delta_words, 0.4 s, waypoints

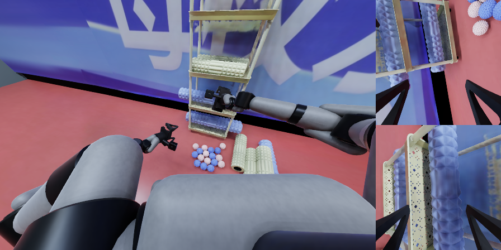R 172 361 568, -24 55 80, 26 -76 60, 89. L -81 510 427, 66 39 65, -27 92 -27, 90. Base. Camera 749, 0 72 70, 100 0 0

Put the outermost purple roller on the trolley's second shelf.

R left 18 up 15 near 55 tipnear 6 cw 3 tipleft 3 open 1 L right 0 tipaway 0 open 1 B500500500
